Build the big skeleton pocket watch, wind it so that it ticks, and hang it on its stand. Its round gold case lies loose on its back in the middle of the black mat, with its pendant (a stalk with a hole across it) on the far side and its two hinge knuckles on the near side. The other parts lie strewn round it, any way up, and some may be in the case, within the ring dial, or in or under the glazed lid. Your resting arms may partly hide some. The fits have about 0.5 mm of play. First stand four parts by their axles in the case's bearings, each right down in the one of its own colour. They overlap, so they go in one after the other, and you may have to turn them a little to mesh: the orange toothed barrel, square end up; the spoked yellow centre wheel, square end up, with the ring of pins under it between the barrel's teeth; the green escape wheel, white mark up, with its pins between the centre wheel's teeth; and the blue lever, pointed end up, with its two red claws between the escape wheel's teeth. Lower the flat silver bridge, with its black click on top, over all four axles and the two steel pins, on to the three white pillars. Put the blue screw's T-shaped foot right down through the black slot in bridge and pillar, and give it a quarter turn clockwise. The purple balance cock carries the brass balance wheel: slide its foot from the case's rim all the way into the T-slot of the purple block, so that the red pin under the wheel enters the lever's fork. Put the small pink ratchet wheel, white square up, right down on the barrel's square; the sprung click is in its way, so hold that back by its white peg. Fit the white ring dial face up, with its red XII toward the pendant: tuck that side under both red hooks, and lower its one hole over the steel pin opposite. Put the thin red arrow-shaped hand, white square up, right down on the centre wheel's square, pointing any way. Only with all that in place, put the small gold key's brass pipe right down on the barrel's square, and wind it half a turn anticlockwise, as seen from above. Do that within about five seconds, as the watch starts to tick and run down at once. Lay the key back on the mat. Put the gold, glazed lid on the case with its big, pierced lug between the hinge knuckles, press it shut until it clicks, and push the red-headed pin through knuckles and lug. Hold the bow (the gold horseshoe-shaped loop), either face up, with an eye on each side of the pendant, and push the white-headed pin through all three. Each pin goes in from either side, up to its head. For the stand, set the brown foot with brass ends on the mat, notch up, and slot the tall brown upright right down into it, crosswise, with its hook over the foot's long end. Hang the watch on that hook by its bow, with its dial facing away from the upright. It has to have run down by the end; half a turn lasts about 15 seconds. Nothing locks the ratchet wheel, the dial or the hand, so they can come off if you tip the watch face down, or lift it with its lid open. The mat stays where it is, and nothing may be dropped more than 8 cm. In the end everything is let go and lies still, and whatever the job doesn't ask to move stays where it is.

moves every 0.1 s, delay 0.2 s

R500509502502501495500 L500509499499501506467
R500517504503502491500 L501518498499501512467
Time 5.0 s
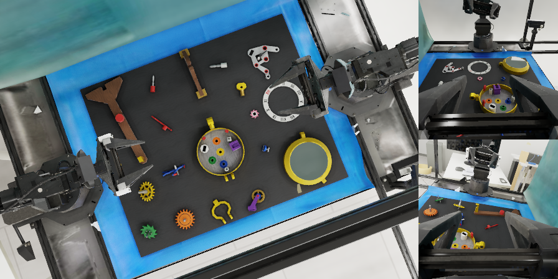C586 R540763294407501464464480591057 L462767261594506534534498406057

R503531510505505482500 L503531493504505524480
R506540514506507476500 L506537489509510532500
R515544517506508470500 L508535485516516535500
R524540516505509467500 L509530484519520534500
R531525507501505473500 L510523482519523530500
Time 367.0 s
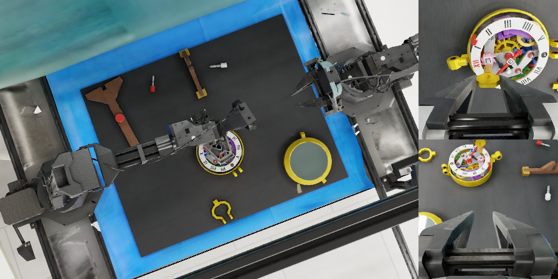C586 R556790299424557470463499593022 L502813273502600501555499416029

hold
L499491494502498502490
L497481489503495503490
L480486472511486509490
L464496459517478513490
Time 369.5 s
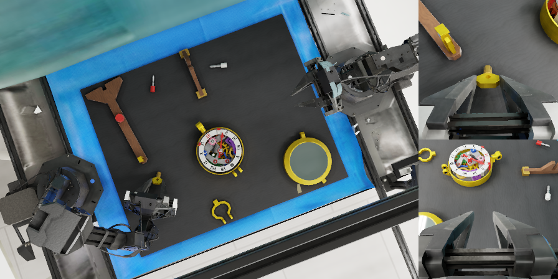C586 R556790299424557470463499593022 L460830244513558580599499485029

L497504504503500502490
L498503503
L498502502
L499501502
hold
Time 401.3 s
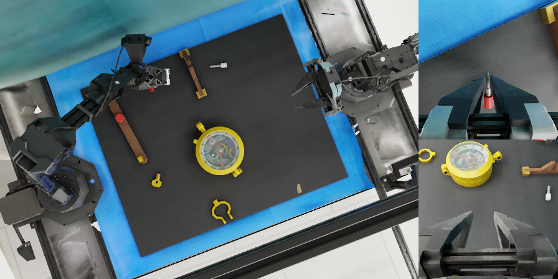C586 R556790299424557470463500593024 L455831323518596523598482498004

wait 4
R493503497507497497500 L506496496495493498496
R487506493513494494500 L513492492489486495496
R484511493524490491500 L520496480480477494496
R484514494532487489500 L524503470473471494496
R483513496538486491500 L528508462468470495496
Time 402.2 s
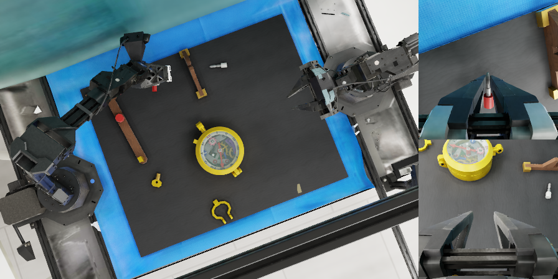C586 R553795298430568475458489590024 L458827321520597516596477516004

R480509498540486493500 L531507459466470495496
R475502497541487498500 L534504457464471497496
R471497496540487502500 L536501457463472498496
R467489489540487508500 L537497456461474499496
R463484484539487511500 L538493456460475500496
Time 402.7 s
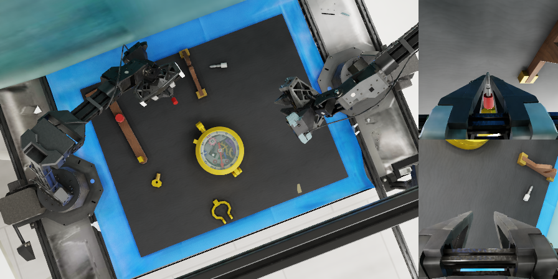C586 R547801296441581505439451563024 L471827308529594484577487563004

R461477473537486516500 L539486458459477502496
R461473466535485520500 L539482458458479503496
R466472460529486522500 L538477460457482504496
R470473459523487522500 L538473461455484505496
R476478469515490517500 L536468464454488506496
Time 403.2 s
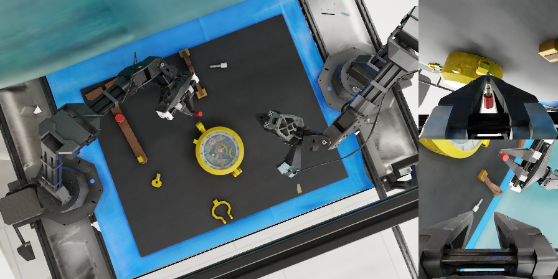C586 R531796284421552532446416505024 L490819290544569443546537581004

R480483481510493513500 L535464466454490506496
R488488493505497508500 L532462470455493506496
R495491500501500505500 L529461473457496506496
R497491503499501503500 L523470479467499505496
R498490503499501503500 L517479482477501503496
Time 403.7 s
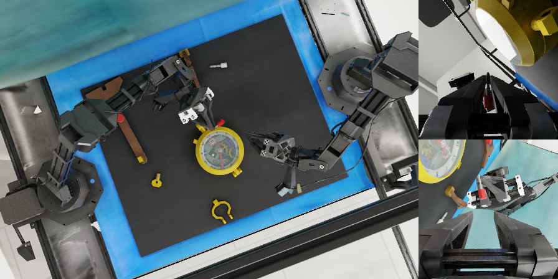C586 R525794275412536530459410485024 L504805278551531420531580551004

R498490503499501503500 L509491489486501502496
R498490502499501503500 L502499493491500503496
R498490502499501503500 L499502496494500503496
R498490502499501503500 L498503497495500503496
R498491502498501503500 L498503497496500503496
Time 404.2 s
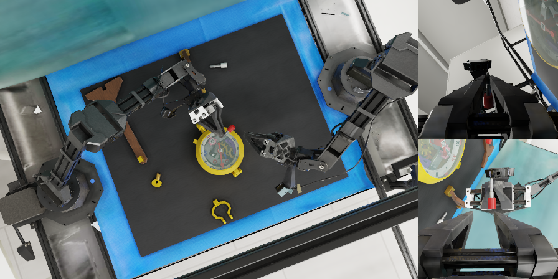C586 R525794275411535531459410485024 L509798273551513415529591531004

R498492502 L498504497495500503496
R499494502 L499503497496500502496
R499495502 L499503497496500502496
R500497501 L499502498
hold
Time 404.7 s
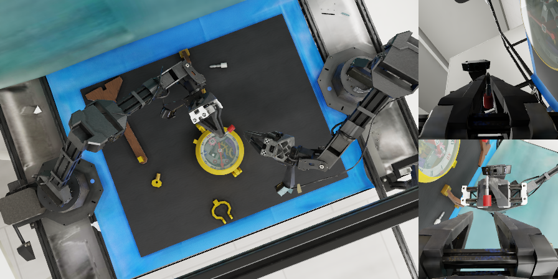C586 R524792275411533531461409486024 L509798273551511415528592528004

hold
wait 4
R490502502
R480504504
R475507506500500501500
R474512507
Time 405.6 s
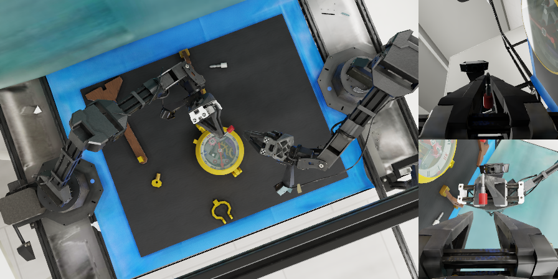C586 R522791276411533530462408487024 L509798273551510415527592527004

R480513505
R484512503
R492511502
R496509502502500498500 L502499500
R498509502502500498500 L504497500
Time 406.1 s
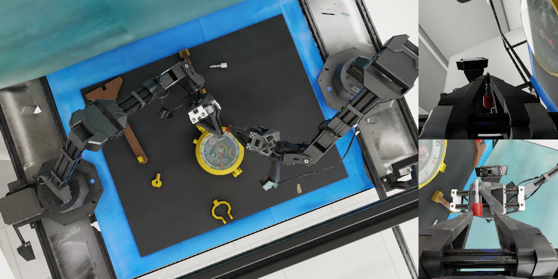C586 R514793278410532531463408488024 L508799273550510414527593527004

R497508503 L504497500
R497509503502500498500 L504497500
R497508502 L504497500
R497508502 L504497500
R497508502 L504497500
R497508502 L504497500
R497508502 L504497500
R497508502 L504497500
R497508502 L504497500
R497508502 L504497500
R497508502 L504497500
R498508502 L504497500
R498507502 L504497500
R498508502 L504497500
R498508502 L504497500
R498508502 L504497500
R502508503502501498505 L504496499
R507509502503500497505 L504496499
R509509500503500497500 L503496499
R511508499503499497500 L502496499
R508505497502499498500
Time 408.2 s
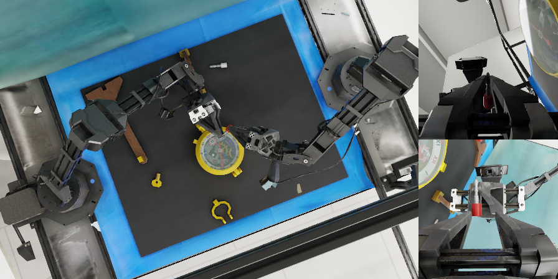C586 R515794279411532532463408488029 L509799273552510415526593526004

R505502496 L498499502
R503502497 L498500501
R502501498
R502501498
R502501498
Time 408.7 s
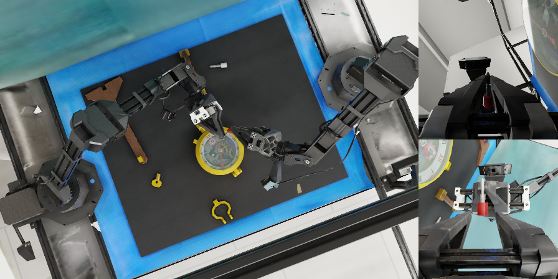C586 R516794279411533532462409487029 L509799272551510414527593527004

R502501498
R502501498
R502501498
R502501498
hold
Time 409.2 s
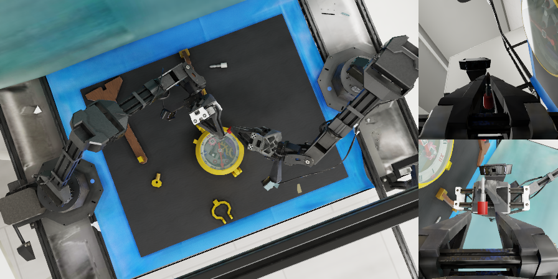C586 R516794278411533532461409486029 L509799272551510414527593527004

hold
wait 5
R498504503500499501500
R495506505501498501500
R493508506500497501500
R491507507500498501500
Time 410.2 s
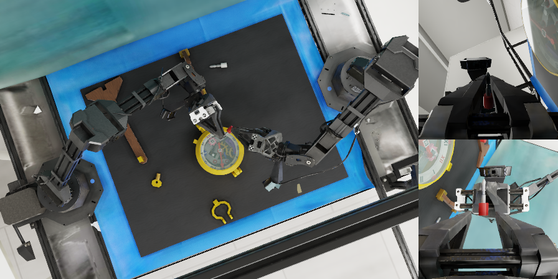C586 R517795278410532530462409485029 L509799273551510414527592527004

R492505505499499501500
R494502502
R497503501
R498503502
R498503502
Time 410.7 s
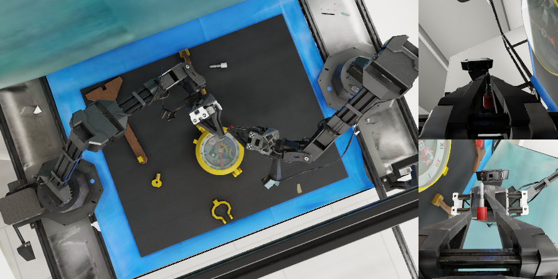C586 R514795278409531527464408485029 L509799273551510414527592527004

R497503502
R498503502
R498503502
R498503502
R498503501
R499503500
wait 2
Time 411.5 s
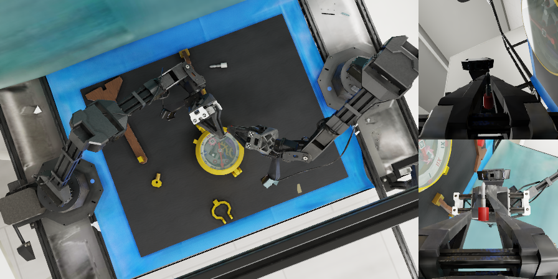C586 R514796279409531527464408485029 L509799273551510414527592527004

hold
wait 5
R500499500500500501471
R500499500500500501471
R500500500500500500485
R500500500500500500488
